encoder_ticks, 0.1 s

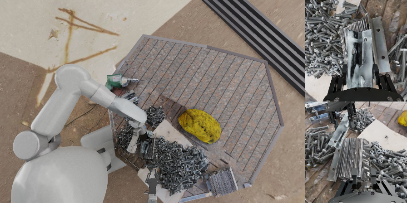R joints 20 87 -57 -114 54 -8 29, 339 -180 163, 36 80 -47, 91 -41 0, 24. L joints -95 35 125 -96 -30 -14 -33, 365 0 130, -10 -66 -74, -71 57 -42, 44. Camera 474 155 970, 4 11 -99, 93 -38 0
2273,3040,1397,756,2668,1958,2373,24,968,2447,3469,959,1702,1886,1674,44

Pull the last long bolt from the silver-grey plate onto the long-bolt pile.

2275,3068,1400,793,2701,1926,2397,24,968,2393,3454,967,1629,1974,1649,0
